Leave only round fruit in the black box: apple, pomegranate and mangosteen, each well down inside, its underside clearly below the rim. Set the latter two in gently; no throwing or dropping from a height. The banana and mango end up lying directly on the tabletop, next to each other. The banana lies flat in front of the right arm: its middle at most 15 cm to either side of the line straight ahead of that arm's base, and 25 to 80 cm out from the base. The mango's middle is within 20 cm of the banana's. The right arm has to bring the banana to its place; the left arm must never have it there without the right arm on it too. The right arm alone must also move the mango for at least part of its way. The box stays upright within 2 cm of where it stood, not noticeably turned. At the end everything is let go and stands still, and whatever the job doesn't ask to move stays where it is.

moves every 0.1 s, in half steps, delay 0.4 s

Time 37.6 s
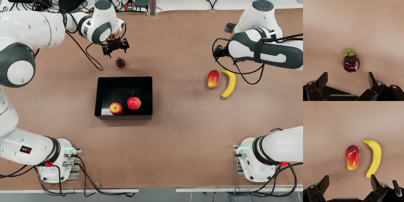C570 R590706379500600500597500477089e628588277 L444734406499600500594501534089e388608321

L505570510
L505554512
L504546514
L506538515
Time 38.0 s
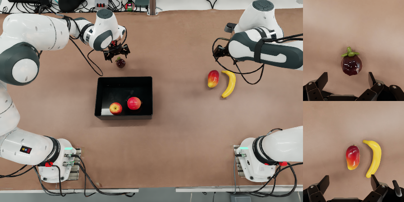C570 R590706379500600500597500477089e628588277 L444744404500600499594500534089e389611323

L506536515
L506536515
L506532515
L508532515
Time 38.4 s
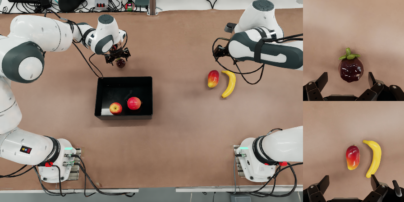C570 R590706379500600500597500477089e628588277 L444750404500600499594500534089e389613326

L508534515
L508532515
L508528515
L508524515
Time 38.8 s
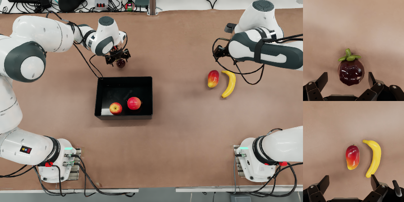C570 R590706378500600500597500477089e628588277 L444752404501600499594500534089e390614327

L507520517
L507518517
L508516515
L507512511
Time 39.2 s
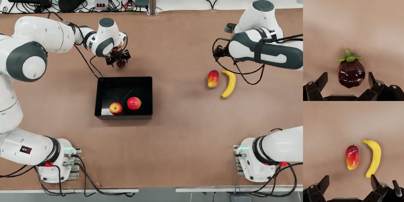C570 R590706378500600500597500477089e628588277 L444754404501600499594500534089e390615328

L504508506
hold
hold
L496496499
